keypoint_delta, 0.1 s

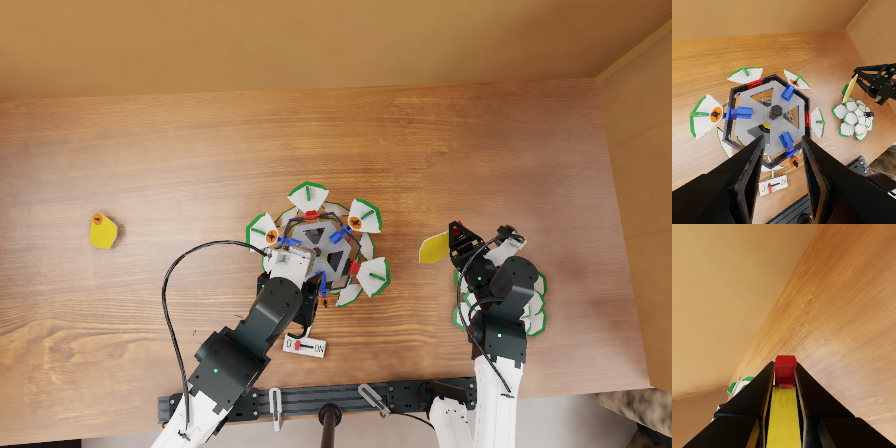R 255 909 99, -21 55 81, 55 75 -37, 19. L -42 823 12, 39 76 52, 91 -24 -34, 38. Camera 1115, 1 99 12, 100 -1 0

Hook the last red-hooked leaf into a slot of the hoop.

R452494443496448515460427534 L494477516550471439583499437
